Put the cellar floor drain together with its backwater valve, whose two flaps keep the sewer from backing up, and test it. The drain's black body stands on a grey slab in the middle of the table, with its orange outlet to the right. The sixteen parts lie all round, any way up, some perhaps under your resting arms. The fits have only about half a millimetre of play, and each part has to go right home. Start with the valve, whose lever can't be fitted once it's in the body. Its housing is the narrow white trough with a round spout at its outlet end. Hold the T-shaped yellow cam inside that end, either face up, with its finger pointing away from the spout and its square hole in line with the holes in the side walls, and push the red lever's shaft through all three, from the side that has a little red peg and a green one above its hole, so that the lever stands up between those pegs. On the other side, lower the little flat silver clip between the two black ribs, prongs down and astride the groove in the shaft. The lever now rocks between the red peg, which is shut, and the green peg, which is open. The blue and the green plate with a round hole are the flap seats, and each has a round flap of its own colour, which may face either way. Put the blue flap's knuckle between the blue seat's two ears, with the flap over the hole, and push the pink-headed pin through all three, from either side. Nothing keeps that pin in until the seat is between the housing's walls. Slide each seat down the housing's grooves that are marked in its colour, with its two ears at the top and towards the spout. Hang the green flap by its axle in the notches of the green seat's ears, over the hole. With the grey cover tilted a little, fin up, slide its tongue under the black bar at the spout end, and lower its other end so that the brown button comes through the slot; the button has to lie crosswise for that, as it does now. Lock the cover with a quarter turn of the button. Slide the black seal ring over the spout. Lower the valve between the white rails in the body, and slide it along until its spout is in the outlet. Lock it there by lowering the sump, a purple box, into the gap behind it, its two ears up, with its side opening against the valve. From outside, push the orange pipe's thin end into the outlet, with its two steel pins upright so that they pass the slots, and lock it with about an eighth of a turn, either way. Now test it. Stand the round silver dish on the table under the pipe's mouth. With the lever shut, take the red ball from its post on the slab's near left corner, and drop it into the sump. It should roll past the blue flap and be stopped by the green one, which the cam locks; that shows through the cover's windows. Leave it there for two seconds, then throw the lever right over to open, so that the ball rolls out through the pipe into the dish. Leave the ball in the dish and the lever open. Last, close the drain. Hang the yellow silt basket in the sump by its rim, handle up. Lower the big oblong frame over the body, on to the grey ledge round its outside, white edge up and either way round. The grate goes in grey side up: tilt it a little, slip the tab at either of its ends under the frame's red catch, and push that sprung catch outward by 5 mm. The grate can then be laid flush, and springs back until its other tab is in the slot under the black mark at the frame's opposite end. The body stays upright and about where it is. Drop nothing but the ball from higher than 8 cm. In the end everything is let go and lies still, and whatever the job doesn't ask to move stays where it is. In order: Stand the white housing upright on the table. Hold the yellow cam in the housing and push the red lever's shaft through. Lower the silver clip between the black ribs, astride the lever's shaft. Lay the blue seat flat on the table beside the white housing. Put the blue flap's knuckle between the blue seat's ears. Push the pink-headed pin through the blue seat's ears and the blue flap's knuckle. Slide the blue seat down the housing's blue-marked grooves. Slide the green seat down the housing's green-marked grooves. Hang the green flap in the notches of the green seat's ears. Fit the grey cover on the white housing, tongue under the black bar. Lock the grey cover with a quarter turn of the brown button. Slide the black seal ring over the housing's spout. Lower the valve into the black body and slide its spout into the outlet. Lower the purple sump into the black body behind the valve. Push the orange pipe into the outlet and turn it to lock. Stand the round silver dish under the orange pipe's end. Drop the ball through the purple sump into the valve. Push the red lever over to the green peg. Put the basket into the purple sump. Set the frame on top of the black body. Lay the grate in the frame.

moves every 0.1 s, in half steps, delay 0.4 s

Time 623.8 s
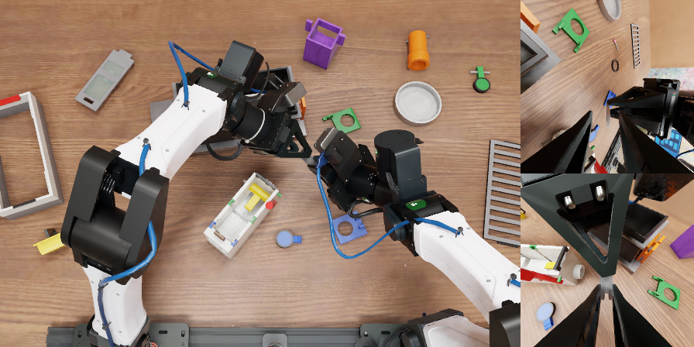C572 R526700321435560548558498581015 L523697323576562480553424463036

L502490500
L502492502
L502494502
hold
